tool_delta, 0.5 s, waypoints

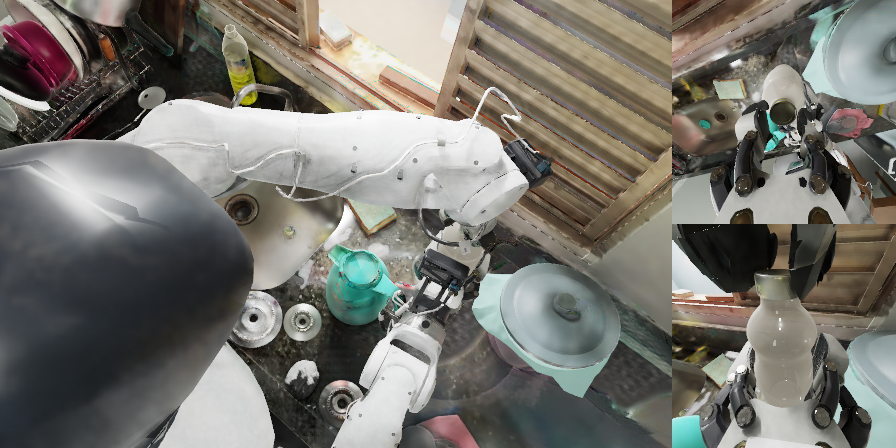R 214 832 322, 48 -4 87, 88 0 -48, 78. L 206 754 320, 23 96 14, 51 0 -86, 36. Camera 1179, 0 92 40, 100 0 0

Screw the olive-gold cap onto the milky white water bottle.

R500501500500500500461 L499498507489500542464
